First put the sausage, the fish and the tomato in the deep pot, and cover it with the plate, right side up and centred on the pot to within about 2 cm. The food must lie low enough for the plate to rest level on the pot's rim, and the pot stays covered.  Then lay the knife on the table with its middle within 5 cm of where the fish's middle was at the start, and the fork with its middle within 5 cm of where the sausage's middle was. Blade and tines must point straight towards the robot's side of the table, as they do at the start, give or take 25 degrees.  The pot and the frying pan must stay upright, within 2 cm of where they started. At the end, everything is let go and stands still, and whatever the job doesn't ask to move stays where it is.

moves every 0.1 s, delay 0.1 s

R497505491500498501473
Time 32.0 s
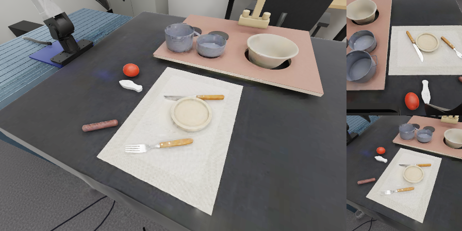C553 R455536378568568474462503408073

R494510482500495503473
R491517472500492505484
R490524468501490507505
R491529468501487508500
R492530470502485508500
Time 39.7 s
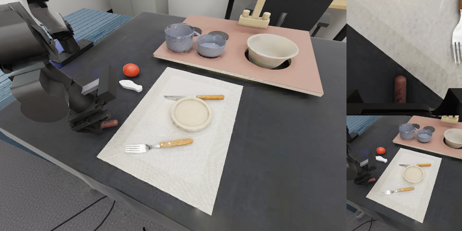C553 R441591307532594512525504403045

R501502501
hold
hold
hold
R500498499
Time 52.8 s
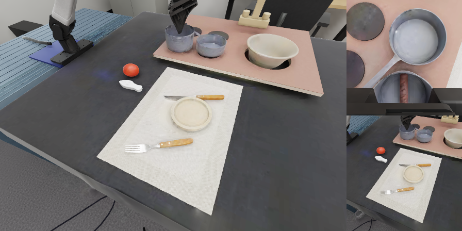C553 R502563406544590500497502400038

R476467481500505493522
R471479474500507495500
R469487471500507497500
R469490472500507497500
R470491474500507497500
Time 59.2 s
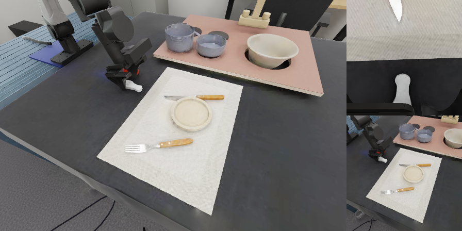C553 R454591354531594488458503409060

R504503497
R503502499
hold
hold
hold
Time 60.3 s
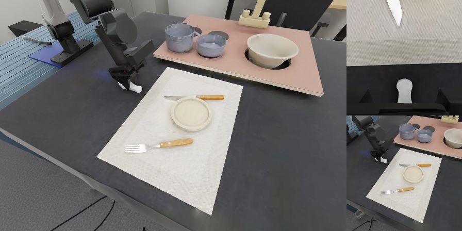C553 R456592353531594488458502409031

R499500501501500500470
R499500501501500500470
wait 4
R499488501500498500490
R499476501501497499490
R500463501500495498490
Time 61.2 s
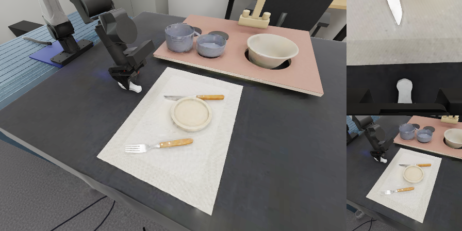C553 R456591353530595489458503409031

R501452502500494497490
R503446505499493496490
R505442509499492496490
R509447517500492496490
R510453523501492497490
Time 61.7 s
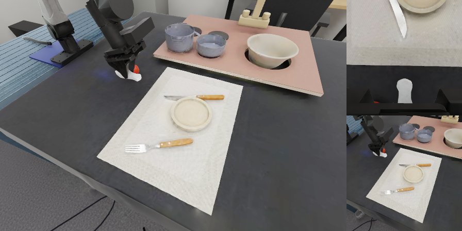C553 R459574353534594490463503407031

R515460532501492497490
R517464536501492498490
R518465536501493497490
R520465534501494496490
R520467533501495496490
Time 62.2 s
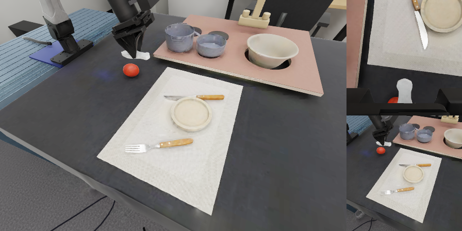C553 R468563364537593495475505403031

R520469533501496497490
R521475535501496497490
R522481535502496498490
R522492535502496500490
R523498534502496501490
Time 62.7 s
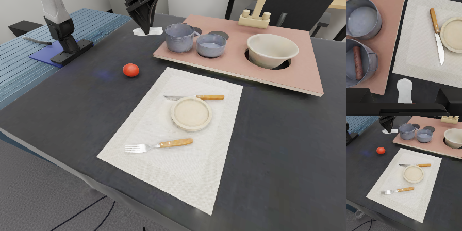C553 R479552377544590498483506402031

R523503534502497501490
R524504534501497500490
R525505533500497499490
R527505532500497499490
R528504531500497498490
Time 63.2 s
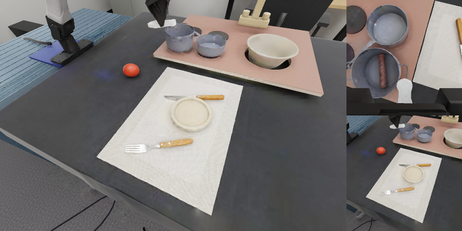C553 R489553393544590504491509401031

R527504528500498498490
R518503519499499498490
R515502515499499499490
R513501512
R515501511499500498490
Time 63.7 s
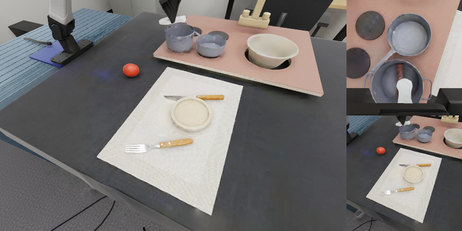C553 R497554402546589507496510401031

R511502512
R507503511499499500490
R508502508
R507502506
R506502506499500500490
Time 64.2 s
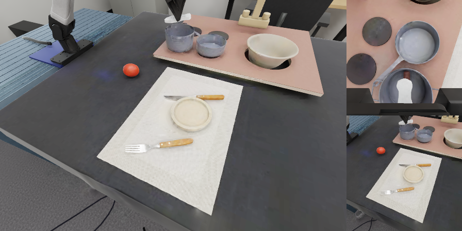C553 R501555406547588508498510401031

R505503506
R504503506
R502502504
R501502502
hold
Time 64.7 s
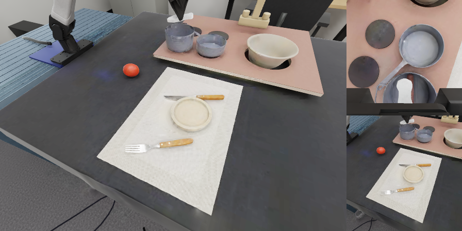C553 R503555408547588508498510401031

hold
hold
R500502500
hold
hold
hold
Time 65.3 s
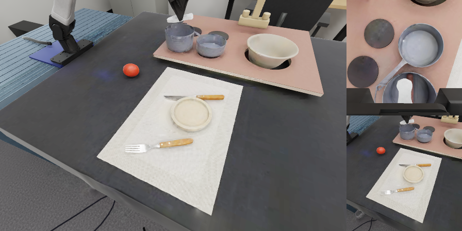C553 R503556408546588507498509400031

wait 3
R500507500500499501490
R500513500500499503490
R500521500500499504490
R500527500500499506490
R499529500500499506490
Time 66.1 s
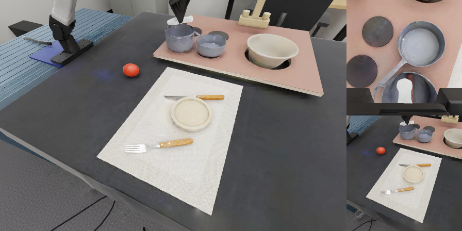C553 R503559408544590507497509400031

R499530500500499507490
R499523500500499505490
R499521500500499504490
R499517500500499503490
R499515501500499503490
